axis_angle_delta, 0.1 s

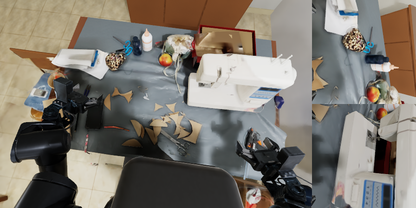R 257 -329 172, 79 21 -57, 24 -97 -2, 107. L 362 337 173, 79 -19 -58, -25 -97 -3, 107. Camera 163 29 796, 27 4 -96, 15 -99 0

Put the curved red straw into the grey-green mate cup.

right position: 0.0 -0.9 0.0
